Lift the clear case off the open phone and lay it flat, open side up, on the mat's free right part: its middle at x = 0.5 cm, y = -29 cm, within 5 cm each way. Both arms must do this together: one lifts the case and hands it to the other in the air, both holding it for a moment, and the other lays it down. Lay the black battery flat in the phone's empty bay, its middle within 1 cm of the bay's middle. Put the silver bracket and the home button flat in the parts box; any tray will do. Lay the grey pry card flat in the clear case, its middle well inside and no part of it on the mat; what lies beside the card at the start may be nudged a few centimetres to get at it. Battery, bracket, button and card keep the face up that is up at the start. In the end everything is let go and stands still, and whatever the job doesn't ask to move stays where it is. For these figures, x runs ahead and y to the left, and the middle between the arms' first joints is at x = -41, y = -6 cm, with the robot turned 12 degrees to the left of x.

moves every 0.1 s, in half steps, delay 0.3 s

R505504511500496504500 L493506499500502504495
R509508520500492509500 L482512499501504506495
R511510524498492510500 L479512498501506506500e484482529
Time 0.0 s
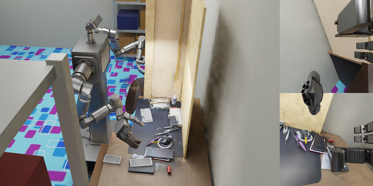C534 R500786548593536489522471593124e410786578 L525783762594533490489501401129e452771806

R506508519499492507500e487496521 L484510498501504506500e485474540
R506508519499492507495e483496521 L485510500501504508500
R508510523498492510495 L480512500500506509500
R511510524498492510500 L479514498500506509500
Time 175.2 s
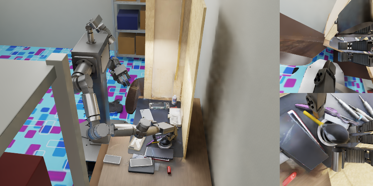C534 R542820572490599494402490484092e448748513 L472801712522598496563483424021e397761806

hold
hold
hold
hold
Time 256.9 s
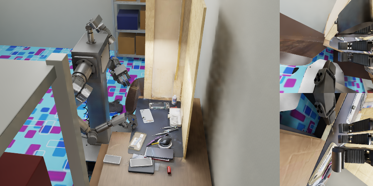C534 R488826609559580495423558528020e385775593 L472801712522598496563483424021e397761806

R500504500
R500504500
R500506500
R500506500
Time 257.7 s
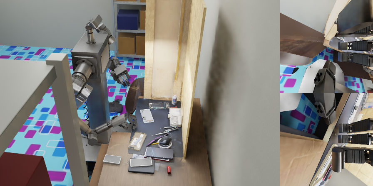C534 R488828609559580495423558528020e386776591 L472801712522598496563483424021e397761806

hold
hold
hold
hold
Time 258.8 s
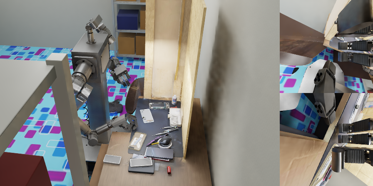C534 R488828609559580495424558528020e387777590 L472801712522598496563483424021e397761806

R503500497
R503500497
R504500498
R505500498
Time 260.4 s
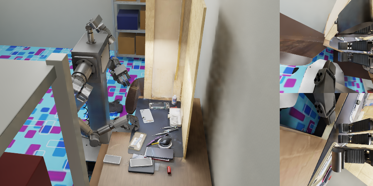C534 R491829607559580496423558528020e389778589 L472801712522598496563483424021e397761806

R502500499
R497498499
R497498499
R496500500
hold
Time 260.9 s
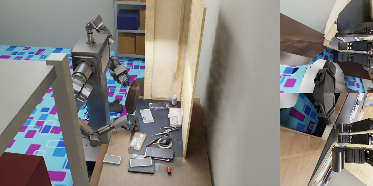C534 R491829607559580496423558527021e389778589 L472801712522598496563483424021e397761806

hold
hold
hold
R500498500
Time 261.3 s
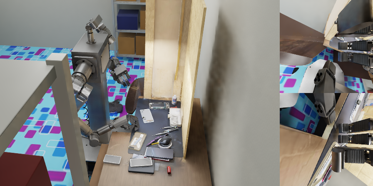C534 R491829607559580495423558527021e388777589 L472801712522598496563483424021e397761806

R500496500
R500492500
R500490500
R501488502
R500488500
R502492499500500500496
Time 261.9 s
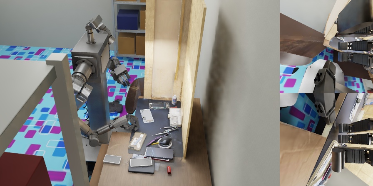C534 R491827606559580494424558528021e387777590 L472801712522598496563483424021e397761806

R504494498
R504494498500500500496
R504496498
R504498498
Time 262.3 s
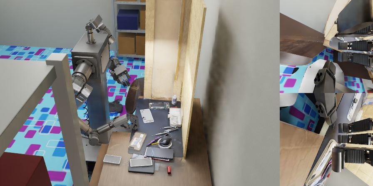C534 R491825606559580494424558528016e385776590 L472801712522598496563483424021e397761806

R504498498
hold
R502500499
R504500498
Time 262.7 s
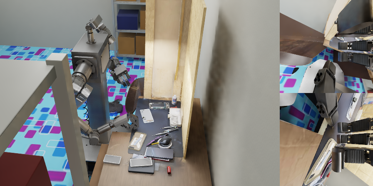C534 R492825605559580494424558528009e385776590 L472801712522598496563483424021e397761806

R504500498
R504500498500500500491
R505500498500500500491
hold
hold
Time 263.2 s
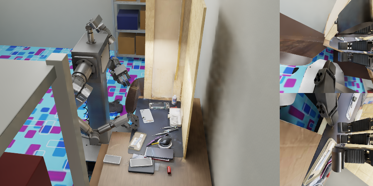C534 R493825605559580494424558528009e385776590 L472801712522598496563483424021e397761806

hold
hold
hold
hold
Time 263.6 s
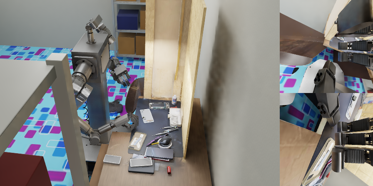C534 R493824605559580494424558528000e385776590 L472801712522598496563483424021e397761806

hold
hold
R500488500
R500476500
R497478499
R498482501
R500490500
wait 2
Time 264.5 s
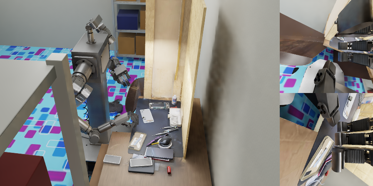C534 R493821605559580494424558528000e383775591 L472801712522598496563483424021e397761806

hold
R511496504
R521492508499500503500
R526492508497500503500
R525492506495500504500
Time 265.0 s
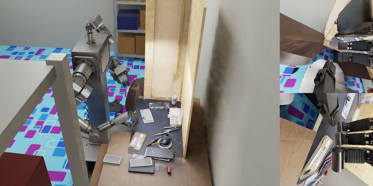C534 R494820605559580494424558528000e382775592 L472801712522598496563483424021e397761806

R515494504
R516494506
R523494507497500503500
R526492508e506506493
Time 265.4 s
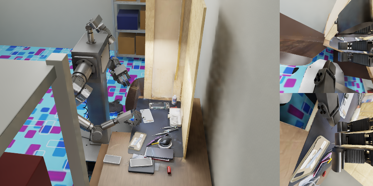C534 R499818606557582493422557526000e383775593 L472801712522598496563483424021e397761806

R526490508496500502500e507508490
R526492508497498503500
R525492506497500503500
R520492506496500502500
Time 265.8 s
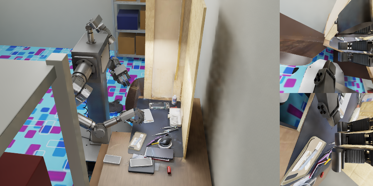C534 R503816609555583491421556526000e385775593 L472801712522598496563483424021e397761806

R520494506497500503500
R525494506497500503500
R527494507496500502500
R527494507496500502500
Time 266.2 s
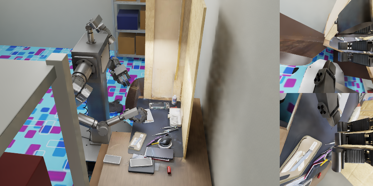C534 R508815610554584490419554524000e386776593 L472801712522598496563483424021e397761806

R526494508497500503500
R526494508497500503500
R526494508497500503500e516510491
R526496508497500503500e517510490
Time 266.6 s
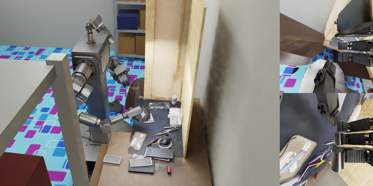C534 R514814612552585488418553522000e390777593 L472801712522598496563483424021e397761806

R527500506497500503500
R527500506
R527498507496500502500
R527498507
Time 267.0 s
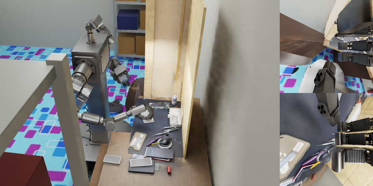C534 R520812613550586486417552522000e393779593 L472801712522598496563483424021e397761806

R526500508497500503500
R526500508
R515498504
R517498503498498501500
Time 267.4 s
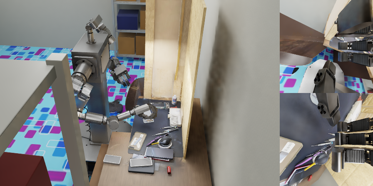C534 R525812615548586484416551520000e398780593 L472801712522598496563483424021e397761806

R524500505496498502500e523506492
R527500507496500502500
R526500508497500503500
R525500506
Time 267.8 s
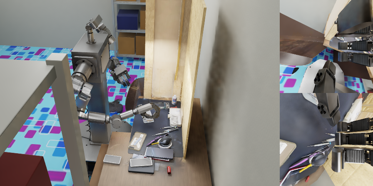C534 R530812616547587483415550519000e403780593 L472801712522598496563483424021e397761806

R527500507497500503500
R528498509
R515498504
R516498506498500501500
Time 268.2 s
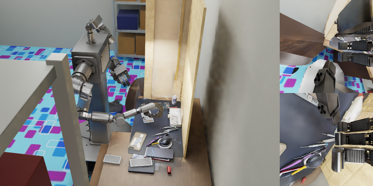C534 R535812618545587481414549518000e408780593 L472801712522598496563483424021e397761806

R525500506
R527500507496500502500
R526500508e528500494
R527498507497500503500e528500494
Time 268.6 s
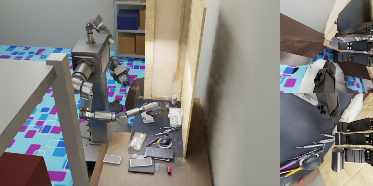C534 R540812619544587480414548517000e412780594 L472801712522598496563483424021e397761806

R527498507
R527500506496500502500
R515498504
R515500504
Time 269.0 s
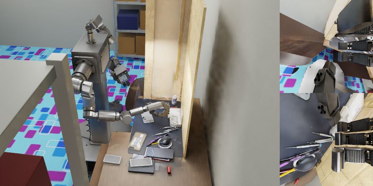C534 R546812621542588478413546516000e418780594 L472801712522598496563483424021e397761806

R525502506499500503500
R527500507
R527498506498500501500
R527500506497500503500
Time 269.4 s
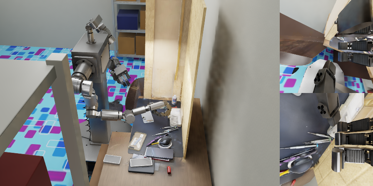C534 R549812622542588477412546515000e422779595 L472801712522598496563483424021e397761806

R527500506
R522500505498500501500
R512500503
R512502503e516498491
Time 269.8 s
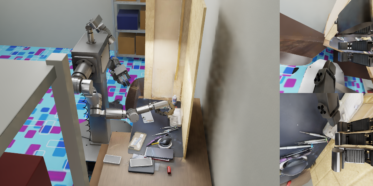C534 R555812623540588476411544515000e429777596 L472801712522598496563483424021e397761806

R516504502e522496490
R516504502
R514502502498500501500
R513502501
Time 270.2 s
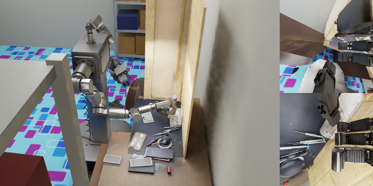C534 R559813625540588475411544514000e434775596 L472801712522598496563483424021e397761806

R512502501
R512502501
R510502502
R509502500
